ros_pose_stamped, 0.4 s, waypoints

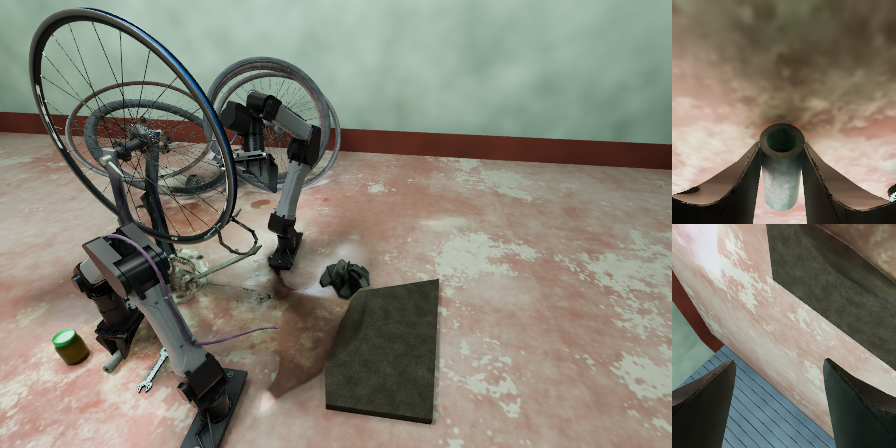R -23 -125 372, -18 65 -74, -3 -75 -66, 57. L 315 193 19, -1 -2 -100, -100 0 1, 26. Camera -335 727 817, 12 -83 -54, -99 -15 0
right_pose: {position: {x: -0.0231, y: -0.1255, z: 0.3718}, orientation: {x: -0.932, y: -0.019, z: 0.089, w: 0.352}}
right_gripper: {position: 0.0573}
left_pose: {position: {x: 0.3155, y: 0.1930, z: 0.0186}, orientation: {x: 0.708, y: -0.706, z: 0.006, w: 0.012}}
left_gripper: {position: 0.0258}

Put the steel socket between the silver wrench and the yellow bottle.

right_pose: {position: {x: -0.0230, y: -0.1254, z: 0.3718}, orientation: {x: -0.931, y: -0.019, z: 0.088, w: 0.352}}
right_gripper: {position: 0.0577}
left_pose: {position: {x: 0.3135, y: 0.1942, z: 0.0180}, orientation: {x: 0.708, y: -0.706, z: 0.001, w: 0.012}}
left_gripper: {position: 0.0581}
